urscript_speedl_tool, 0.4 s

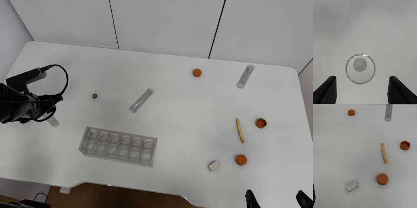R 242 487 59, -1 50 87, 100 4 -1, 100. L -358 612 327, -19 90 38, 89 -1 45, 46. Camera 749, 0 87 50, 100 0 0

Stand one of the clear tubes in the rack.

speedl(in_tool([0.000, 0.000, 0.000, 0.00, 0.00, 0.00]), a=5) # right
rq_move(0) # right
speedl(in_tool([-0.002, 0.005, 0.082, 0.00, 0.00, 0.00]), a=5) # left
rq_move(138) # left
